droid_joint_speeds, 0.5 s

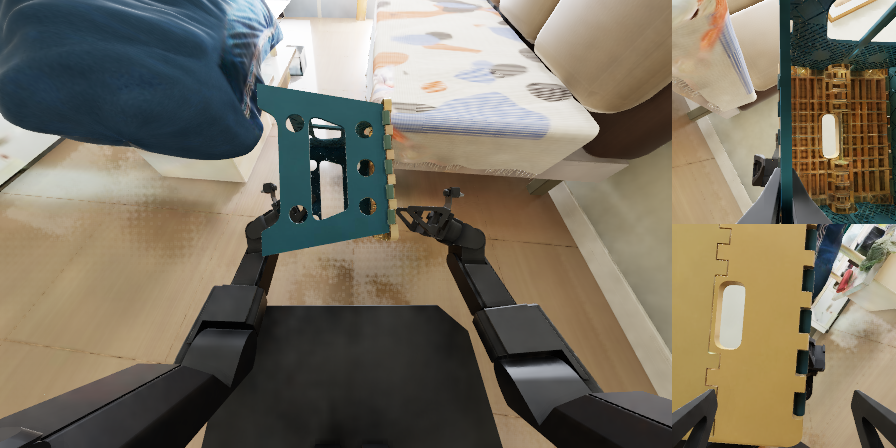R joints -5 17 7 -71 -109 48 65, 501 -146 391, 34 91 24, 54 2 -84, 85. L joints 12 -5 -3 59 107 -48 -68, 549 93 380, 38 -86 34, -49 13 86, 5. Torso joints 300. Base. Camera 218 24 809, 51 1 -86, 0 -100 -1

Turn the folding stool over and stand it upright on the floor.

[-0.11, -0.04, 0.05, -0.17, 0.17, -0.39, -0.13, 0.14, 0.00, 0.00, 0.00, 0.00, 0.00, 0.00, 0.00, 1.00, 0.000, 0.000, 0.000, 0.000]
